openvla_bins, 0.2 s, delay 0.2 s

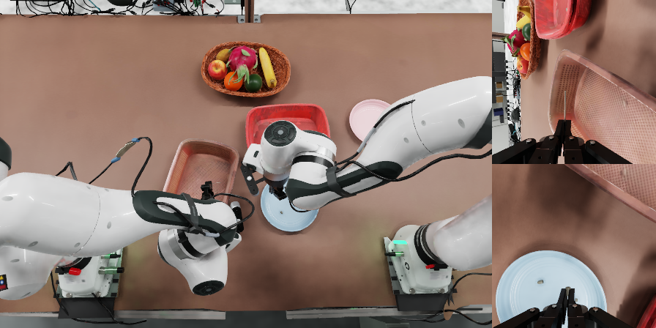R 88 83 990, 2 43 90, -37 -83 41, 5. L -116 68 948, -9 -56 82, 7 82 57, 4. Camera 1049, 0 -35 -94

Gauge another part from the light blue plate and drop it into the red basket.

110 119 120 116 136 137 0 128 128 128 128 128 128 0
